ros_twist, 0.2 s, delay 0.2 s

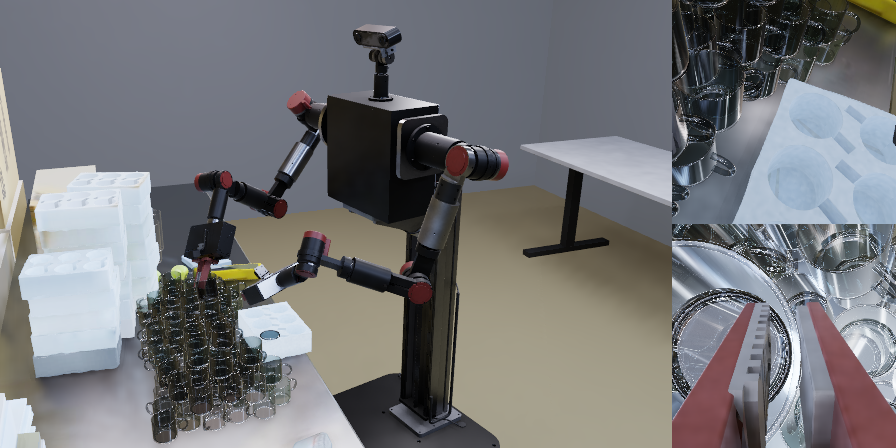R 576 -57 222, 48 43 -77, 30 -90 -32, 8. L 442 0 190, 0 -86 -51, -98 -11 19, 69. Base. Camera 1167 1458 964, -52 -78 -34, -83 56 0

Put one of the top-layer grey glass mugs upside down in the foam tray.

right_twist: {linear: {x: -0.055, y: -0.023, z: 0.039}, angular: {x: 0.73, y: -0.01, z: -0.02}}
right_gripper: {position: 0.002}
left_twist: {linear: {x: 0.017, y: -0.016, z: 0.064}, angular: {x: -0.58, y: 0.22, z: 0.19}}
left_gripper: {position: 0.070}
cmd_vel: {linear: {x: 0.000, y: 0.000}, angular: {z: 0.00}}
